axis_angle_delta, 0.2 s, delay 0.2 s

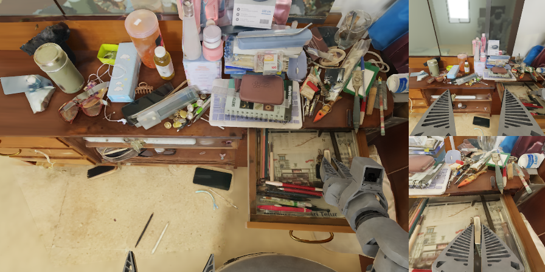R 588 -105 25, 70 -5 -71, -8 -100 -1, 14. L 338 266 269, 93 2 -37, 2 -100 1, 119. Camera 370 192 717, 38 7 -92, 5 -100 -5

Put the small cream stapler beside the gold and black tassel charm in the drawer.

right position: 0.0 -0.2 0.0; rotation: -0.40 0.06 -0.91 0.6; gripper: 3.0
